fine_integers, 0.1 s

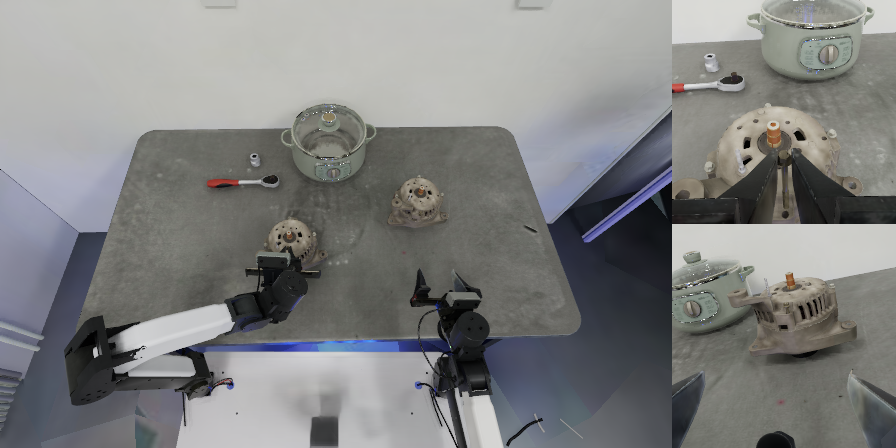R 233 -275 155, 98 13 -17, 8 -97 -25, 88. L 277 90 191, 92 -4 -38, -5 -100 0, 9. Camera -107 -16 979, 50 -1 -86, 0 -100 1
23327,-27545,15496,-22299,1413,-18425,8780,27712,8965,19116,25903,-660,17339,863

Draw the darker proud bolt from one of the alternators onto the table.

23327,-27545,15504,-22298,1410,-18427,8780,27665,9025,19345,25925,-621,17304,0
